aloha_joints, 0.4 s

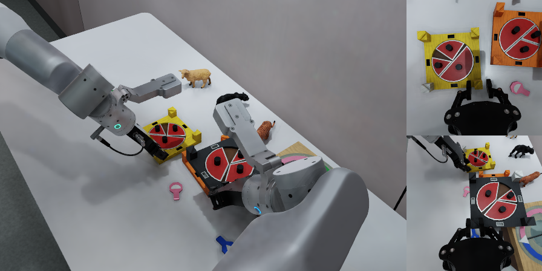R joints 73 54 -78 -75 40 14 68, 483 -184 148, 6 70 -71, 100 -9 0, 16. L joints -71 26 94 -94 -129 8 72, 486 53 42, 50 1 -87, 4 -100 0, 29. Camera 203 -529 717, 41 58 -70, 82 -57 0
[-1.243, 0.458, 1.645, -1.645, -2.252, 0.135, 1.258, 0.41, 1.272, 0.949, -1.364, -1.318, 0.701, 0.240, 1.187, 0.23]

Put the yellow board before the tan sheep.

[-1.255, 0.451, 1.692, -1.628, -2.249, 0.117, 1.221, 0.43, 1.272, 0.949, -1.364, -1.318, 0.701, 0.240, 1.187, 0.00]
